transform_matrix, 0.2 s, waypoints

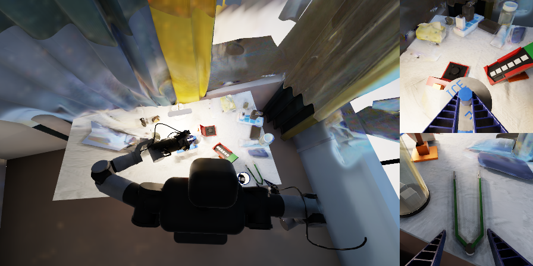R 112 -402 24, 75 42 -50, 49 -87 -1, 58. L 361 52 183, 42 -76 -50, -87 -49 1, 18. Camera 42 21 1297, 30 0 -95, 3 -100 1
right matrix: 0.441 0.486 0.755 0.112 0.239 -0.874 0.423 -0.402 0.865 -0.006 -0.502 0.024; gripper: 0.058
left matrix: 0.251 -0.870 0.424 0.361 -0.429 -0.493 -0.757 0.052 0.868 0.008 -0.497 0.183; gripper: 0.018

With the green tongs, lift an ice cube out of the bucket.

right matrix: 0.435 0.485 0.759 0.131 0.237 -0.875 0.423 -0.397 0.868 -0.004 -0.496 0.015; gripper: 0.054
left matrix: 0.251 -0.870 0.424 0.360 -0.429 -0.493 -0.757 0.052 0.868 0.008 -0.497 0.183; gripper: 0.000
